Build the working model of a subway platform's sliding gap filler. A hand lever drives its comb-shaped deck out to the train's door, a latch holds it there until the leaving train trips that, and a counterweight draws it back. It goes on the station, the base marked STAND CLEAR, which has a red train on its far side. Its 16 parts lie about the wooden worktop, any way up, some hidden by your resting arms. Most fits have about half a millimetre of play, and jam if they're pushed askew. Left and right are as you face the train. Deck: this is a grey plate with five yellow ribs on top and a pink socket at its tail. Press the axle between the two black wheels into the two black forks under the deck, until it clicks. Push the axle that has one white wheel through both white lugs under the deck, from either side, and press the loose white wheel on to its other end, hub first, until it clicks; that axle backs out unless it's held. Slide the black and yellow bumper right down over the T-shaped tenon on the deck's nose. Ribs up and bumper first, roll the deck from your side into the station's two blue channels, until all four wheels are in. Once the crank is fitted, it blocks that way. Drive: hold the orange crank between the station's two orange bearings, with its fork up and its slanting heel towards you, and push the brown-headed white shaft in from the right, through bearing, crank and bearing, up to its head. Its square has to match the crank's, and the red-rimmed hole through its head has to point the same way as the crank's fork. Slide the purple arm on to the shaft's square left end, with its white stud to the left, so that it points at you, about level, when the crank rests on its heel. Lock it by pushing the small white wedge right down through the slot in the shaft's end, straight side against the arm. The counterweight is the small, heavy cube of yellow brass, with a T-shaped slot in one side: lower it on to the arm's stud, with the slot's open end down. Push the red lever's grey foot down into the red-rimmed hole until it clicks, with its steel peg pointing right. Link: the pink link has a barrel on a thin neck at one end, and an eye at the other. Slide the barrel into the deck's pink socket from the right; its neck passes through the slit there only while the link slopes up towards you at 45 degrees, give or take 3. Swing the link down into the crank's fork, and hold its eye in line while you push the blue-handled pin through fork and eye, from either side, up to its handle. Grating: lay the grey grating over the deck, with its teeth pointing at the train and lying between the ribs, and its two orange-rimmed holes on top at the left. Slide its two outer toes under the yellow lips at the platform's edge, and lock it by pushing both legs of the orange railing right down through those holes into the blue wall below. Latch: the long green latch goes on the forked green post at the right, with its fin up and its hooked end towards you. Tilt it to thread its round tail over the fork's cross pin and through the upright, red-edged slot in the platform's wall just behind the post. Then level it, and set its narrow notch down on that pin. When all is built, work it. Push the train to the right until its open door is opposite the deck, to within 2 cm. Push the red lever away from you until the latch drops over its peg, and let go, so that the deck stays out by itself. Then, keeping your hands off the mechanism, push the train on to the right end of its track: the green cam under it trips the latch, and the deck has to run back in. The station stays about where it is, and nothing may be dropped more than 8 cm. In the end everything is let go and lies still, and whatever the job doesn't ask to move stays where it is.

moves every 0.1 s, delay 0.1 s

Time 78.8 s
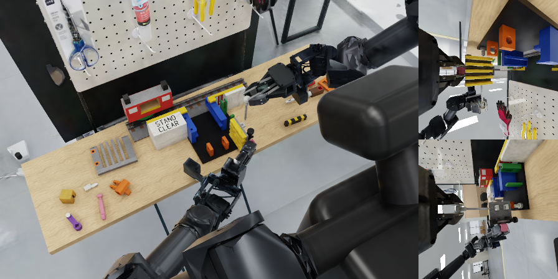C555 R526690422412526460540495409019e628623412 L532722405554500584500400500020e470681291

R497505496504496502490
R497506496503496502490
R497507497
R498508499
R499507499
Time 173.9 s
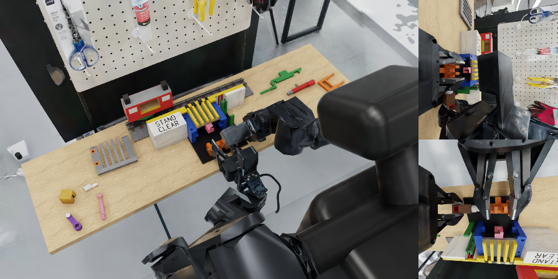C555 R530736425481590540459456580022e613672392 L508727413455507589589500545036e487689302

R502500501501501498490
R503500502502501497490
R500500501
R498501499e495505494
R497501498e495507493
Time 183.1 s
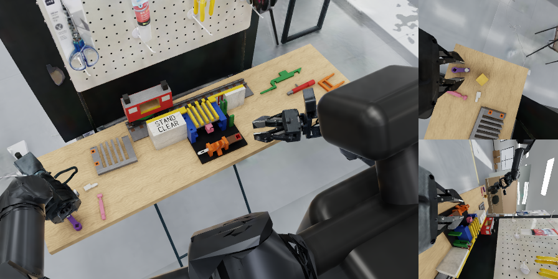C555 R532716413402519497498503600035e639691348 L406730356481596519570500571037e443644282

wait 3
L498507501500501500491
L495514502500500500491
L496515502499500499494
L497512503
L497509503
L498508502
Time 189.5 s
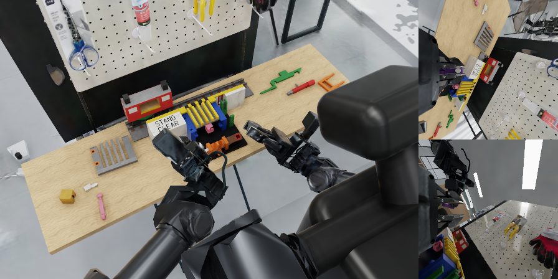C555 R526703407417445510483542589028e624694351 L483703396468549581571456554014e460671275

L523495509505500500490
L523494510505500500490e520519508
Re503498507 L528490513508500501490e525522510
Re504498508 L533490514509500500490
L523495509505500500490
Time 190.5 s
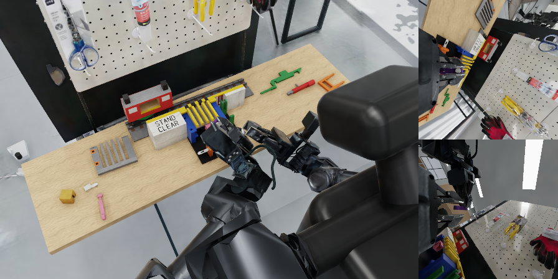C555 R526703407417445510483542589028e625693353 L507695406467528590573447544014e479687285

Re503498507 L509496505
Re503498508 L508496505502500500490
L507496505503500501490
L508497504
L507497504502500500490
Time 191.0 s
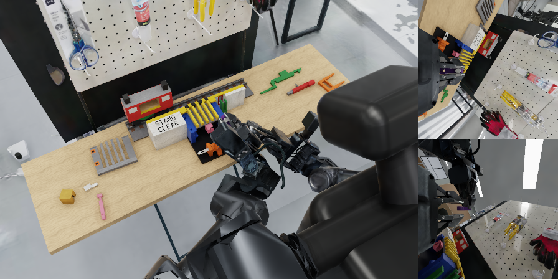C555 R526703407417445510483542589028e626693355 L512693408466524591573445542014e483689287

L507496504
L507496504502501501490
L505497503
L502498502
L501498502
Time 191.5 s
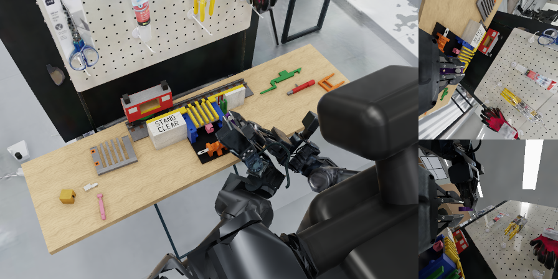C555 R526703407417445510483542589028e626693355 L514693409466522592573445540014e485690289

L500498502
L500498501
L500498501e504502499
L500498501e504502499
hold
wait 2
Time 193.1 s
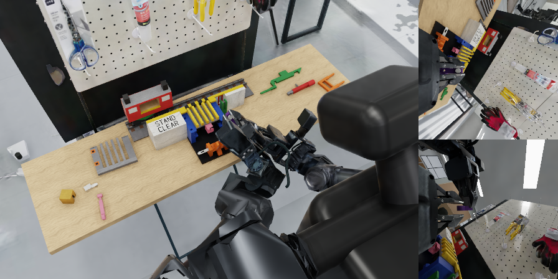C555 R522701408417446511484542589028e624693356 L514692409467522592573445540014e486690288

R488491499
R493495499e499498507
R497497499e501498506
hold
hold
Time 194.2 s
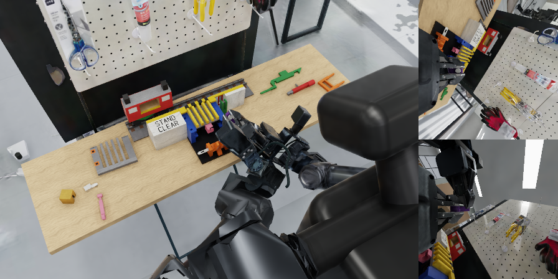C555 R518698408417445511483542589014e622692358 L514692409467522592573445540014e486690288

R500500499500500500486
R500500500500500500486
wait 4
L500500500500500500514
L500500500500500500514
L500500500500500500512
hold
hold
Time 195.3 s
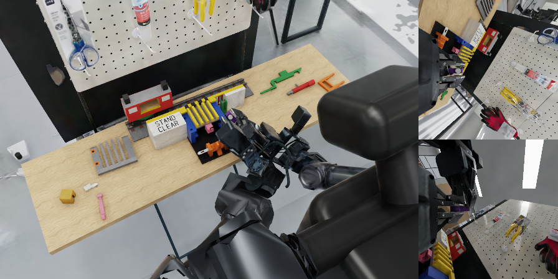C555 R518698408417445511484542589014e622692358 L514692409467522592573445540026e486690288

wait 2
L503499494
L505497487
R500499500501500499490 L508496480499502498500
L508494476497505498500
R501495500506500499490 L504493484495510497500
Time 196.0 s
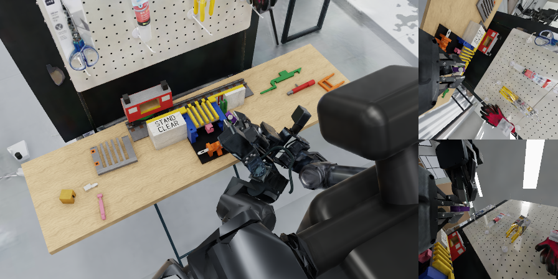C555 R518698408417445511484542589014e623692358 L516690404469522592573444538027e483689285

R501492500511501498490 L499492492494514495500
R502490502515501497490 L493488499494516496500
R502490502517501497490 L491487502494516496500
R502493503518502497490 L489487503494516496500
R502496502519502496490e500494517 L489489503494516497500
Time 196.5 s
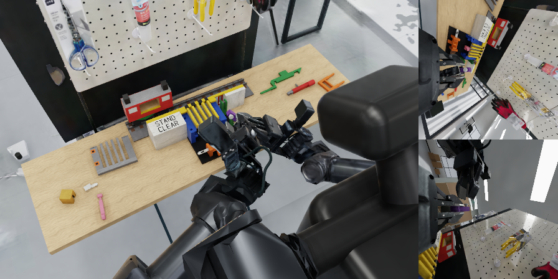C555 R518694407415448498486520597014e623691362 L517687401498537593576440525027e467678281

R502501503519502496490e498494517 L488491504495515497500
R502504503519501496490 L489492504494516496500
R501507503517501496490 L488495503493516497500
R501509502517501497490 L486494505494515497500e483477507
R500507503512501498490 L487497505494515496500e488482510
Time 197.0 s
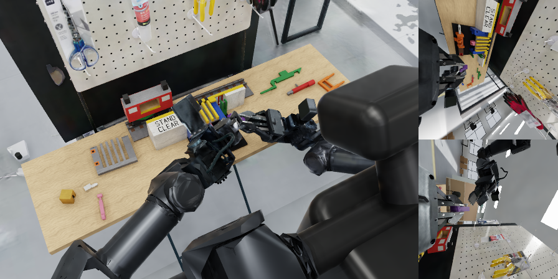C555 R520696407411457484488487598014e621688368 L515685401531547583575435509027e453664283

R499505504507501499490 L487498505494515496500
R500501502504501500490 L487501505494515496500
R499499502 L487501505494515496500
R499498501 L492501504496508498500
R500498501 L493500505497507498500
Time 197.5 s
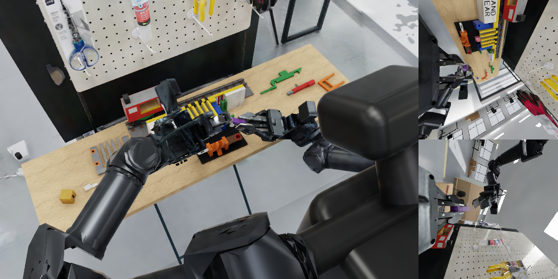C555 R520699407410461481489478597014e618688370 L511686402556552565570429496027e449657291

R500498501 L497504501495512497500
R500498501 L493504504496509498500
L495502504496508497500
L496504502495509497500
L496502503498505499500
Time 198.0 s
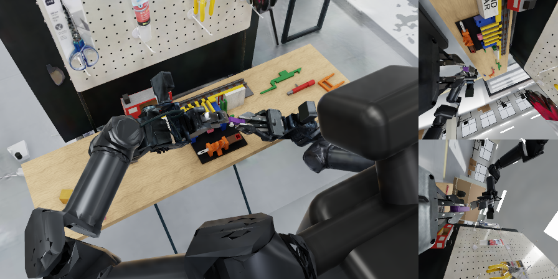C555 R519699407410461481489478597014e618688370 L509688402569553549564424490027e449655300

L498499503
hold
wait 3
L504505502
L509508505
L507506504
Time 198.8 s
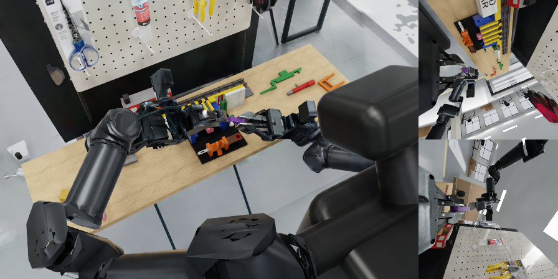C555 R519698408410461481489477597014e618688370 L509688404571553547564424489027e450654304

L506507503
L506508504
L508507503
L506506503
L505506503
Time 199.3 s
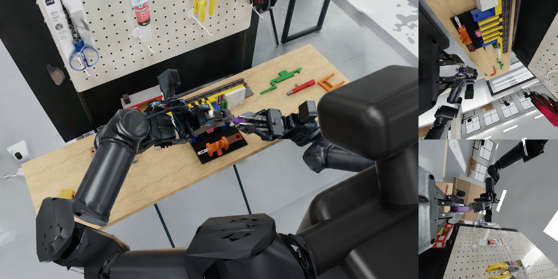C555 R519698408410461481489477597014e618688370 L513691406571553547564424489027e452656306

L505506503
L505506502
L505505502
L503504501
L501503500
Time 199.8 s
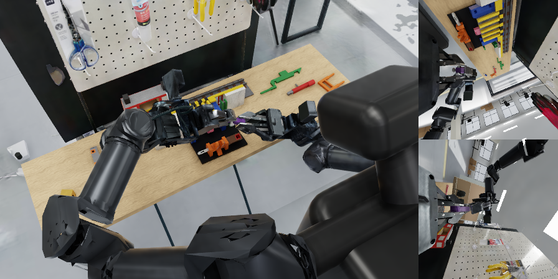C555 R519698408410461481489477597014e618688370 L515693407571553547564424489027e453658308

L499502500
hold
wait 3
L500501499500500499473
L501501499500500499473
L500501500499500500484
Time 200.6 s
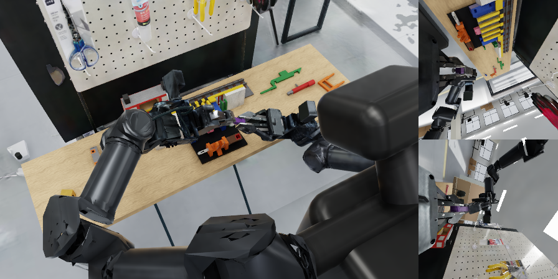C555 R520698408410461481489477597014e618688370 L515693407571552547564424489015e453658308

L500500500499500500487
L500500499500500500487
L500500499500500500487
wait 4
R500500500500500500514
R500500500500500500514
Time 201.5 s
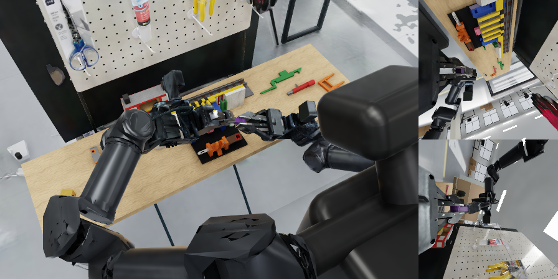C555 R520698408410461481489477597014e618688370 L515693407571552547563423489013e453658308

R500500500500500500512
hold
hold
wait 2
R506503502
R513506503
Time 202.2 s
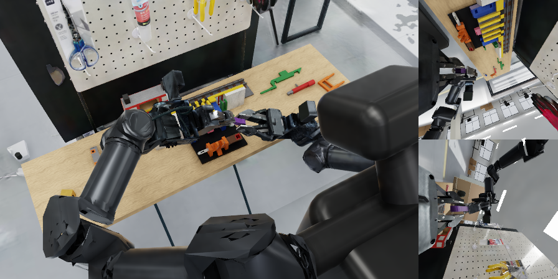C555 R520698408410460481489477597027e619688370 L515693407571552547563423489014e453658308

R519512505501500497500 L499501500501500501490
R523517506502501494500 L498501499
R517517507505502489500 L493503497503501505490
R509516506507503485500 L488506495505501510490
R506514505508502483500 L485508492507502514490
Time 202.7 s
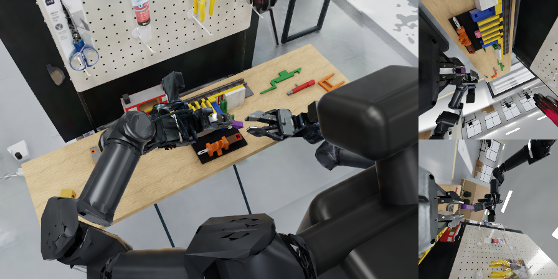C555 R527704411406471481489474596027e626686372 L513695406568555547568428487014e452657306

R504514503508502482500 L482510490508503516490
R503513503509502483500 L482510489508503516490
R504512502509502483500 L483510490508502517490
R503512503508502482500 L486511490509502517490
R503511503508502482500 L487512489508503516490
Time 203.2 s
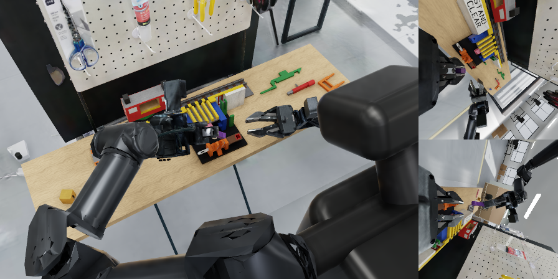C555 R527711413401505485484465592027e642679377 L503701401551567554586455475014e449655298

R502511503509502483500 L488513488507503516490
R502511503509501483500 L488512491508503517490
R501511503509501483500 L490512491508503517490
R501509504509502483500 L491513491508503516490
R501509503508502483500 L492513491508503516490
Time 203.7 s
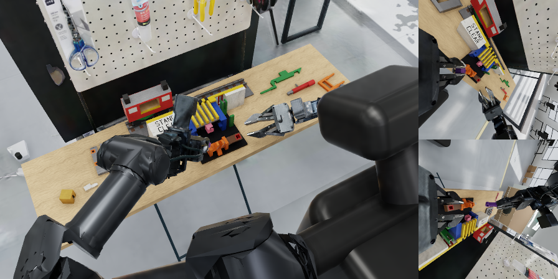C555 R528718416408539493475458587027e650671381 L496707397532571563593489466014e447653290

R500509503509502484500 L493514491507503516490
R499510503509502484500 L495513492507503516490
R499510502508502483500 L495513493507503517490
R498508502508501484500 L496514493507503516490
R496507502508501485500e482505506 L497514493507503516490
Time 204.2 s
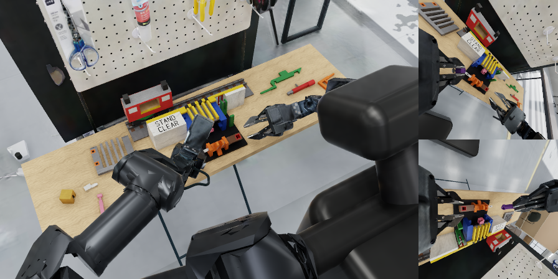C555 R530725419426567506466455582027e648669385 L491713395512567573589524462014e447653285

R496506501506501488500e483505504 L498515493507503516490
R495504498504501492500 L500514494507503516490
R498502499502500495500 L501514495507503516490
R497500498 L502515496507504516490
L503516496507503516490e509515498
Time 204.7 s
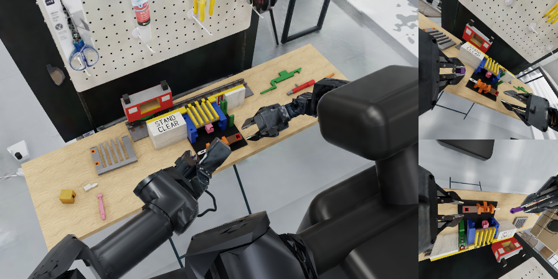C555 R529728420438577513459455579027e642670388 L488719393496556583574557465014e449656283

L503516496507503516490e510516500
L505517496506503515490
L504516497506503516490
L505515499507503517490
L506516499507503517490
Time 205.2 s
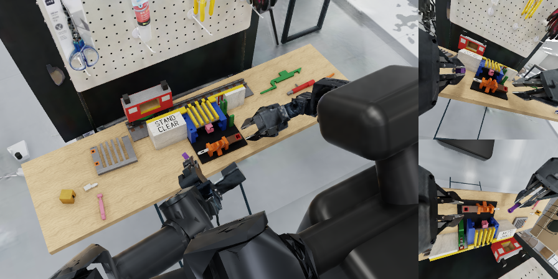C555 R529728420438577512459455579027e641670388 L488725393485540590551582473014e453664285

L507516499507503516490
L508516500507503516490
L508516501507503517490
L509515502506502516490
L507511501503501509490
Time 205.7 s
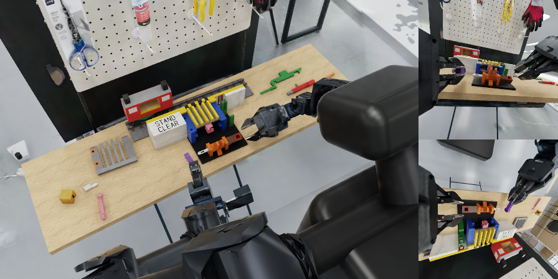C555 R529728420438578512459455579027e641670388 L490731393479520596521597485014e459671290

L507507501502502506490
L505505503503501507490
L507506503503501507490
L507504503503501505490
L506504502502501504490
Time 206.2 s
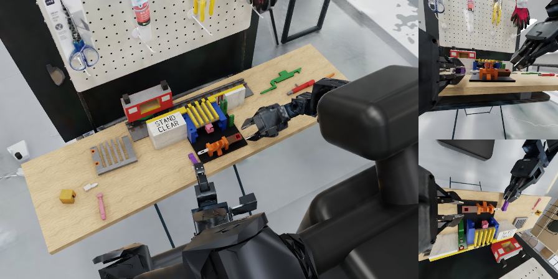C555 R529728420438578512459455579027e641670388 L493734394479512597508599490014e464676293

L507503503501501503490
L506502503
L503500502
hold
hold
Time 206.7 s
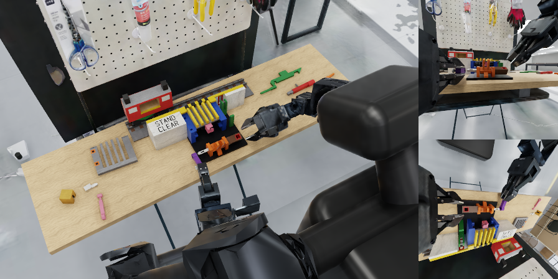C555 R529728420438578512459455579027e641670388 L495735395479510597505599491014e466678295

hold
R496505500500500501509
R491510501500501501509
R490512501500501500506
R490510500
R492507501
R493506501
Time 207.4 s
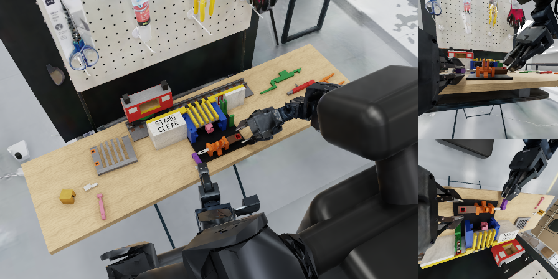C555 R525732420438577513460455580035e637672388 L495735395480510597505599491014e466678295

R495505501
R495505500
R495505501
R494505501
R496502501
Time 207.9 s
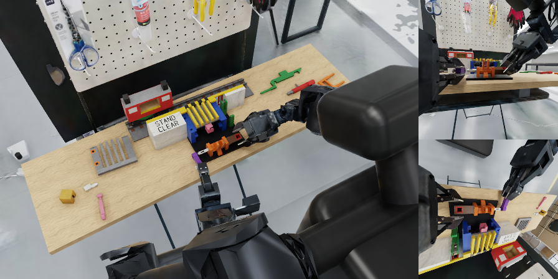C555 R523735421438577513460455580035e635673387 L495735395480510597505599491014e466678295

hold
hold
hold
R500499500500500500464
R500500500500500500464
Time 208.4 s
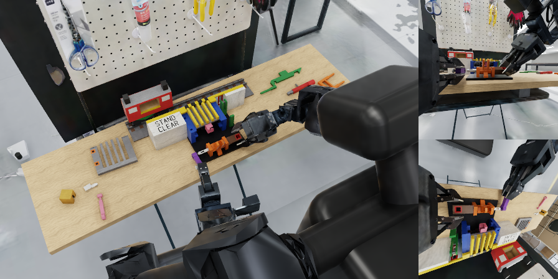C555 R522736421438577513460454580029e634673387 L495735395480510597505599491014e466678295

R500500500499500500477
R500500499499500500479
R500500499500500500479
R500500499500500500479
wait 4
L501500501
L502500502
L502500502
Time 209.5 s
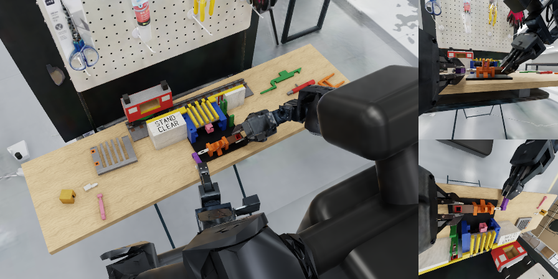C555 R522736421438577513460455580022e634673388 L496735395480510597505599491014e466678295

L501500502
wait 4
L501500500
hold
L502500501
L503500501
L504500501
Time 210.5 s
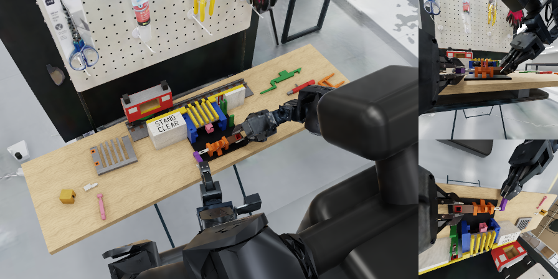C555 R522736421438577513460455580022e634673387 L496735396480510597505599491014e467678296

L504500501
L505500502
L507500503
L507500503
L506500502
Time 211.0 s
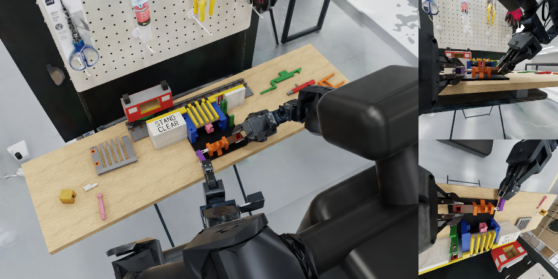C555 R522736421438577513460455580022e634673387 L499735397479510597505599491014e469679297

L507501502
L507501503
L507500503
L507500502
L507500502
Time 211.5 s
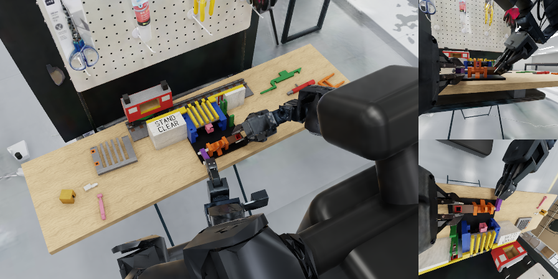C555 R522736421438577513460455580022e634673387 L502735399479510597505600491014e470680299

L507501502
L507501503
L505500501
hold
hold
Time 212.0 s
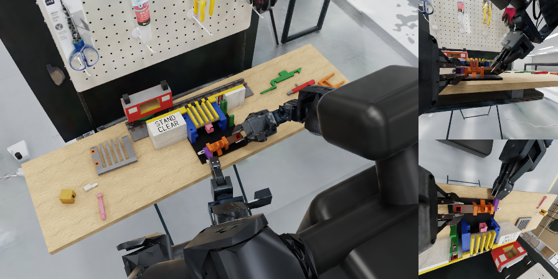C555 R522736421438577513460455580022e634673387 L504735400479510597504600491014e472681300

hold
R500500500500500500515 L501501500500501500514
R500500500500500500515 L501501500500501500514
R500500500500500500512 L501500500500500500512
R500500502
R500500502
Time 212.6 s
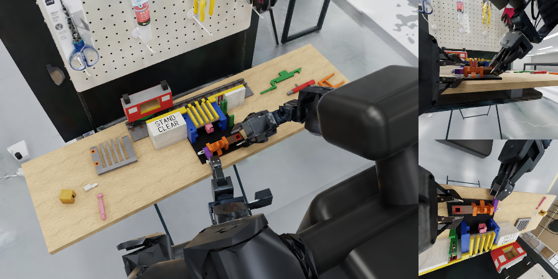C555 R522736420438577512460455580035e634673387 L504735400480510598504600491026e472681300

R500500502
R500500502
R503495501 L500500495
R506491500 L501499489
R510485498499501502500 L499500481498500499500
R513480496499501504500 L496500476496500498500
R506479492498503508500 L483500480491498496500
